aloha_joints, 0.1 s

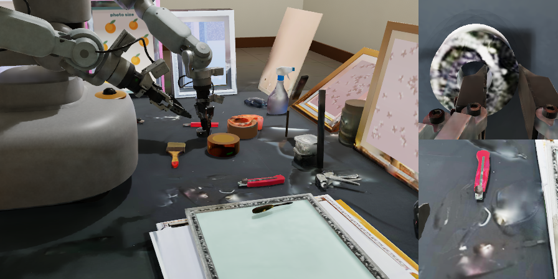R joints -110 73 28 124 12 -16 5, 302 -224 269, 81 9 -59, 11 -99 1, 92. L joints 19 -58 49 -61 -123 24 -44, 445 209 34, 7 -5 -100, 34 -94 7, 20. Camera 158 -1218 600, 19 91 -38, 98 -20 0
[0.340, -1.010, 0.859, -1.069, -2.154, 0.422, -0.772, 0.22, -1.921, 1.266, 0.495, 2.157, 0.210, -0.274, 0.082, 1.00]

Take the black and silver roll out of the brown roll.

[0.333, -1.026, 0.885, -1.036, -2.154, 0.417, -0.748, 0.00, -1.921, 1.266, 0.495, 2.157, 0.210, -0.274, 0.082, 1.00]
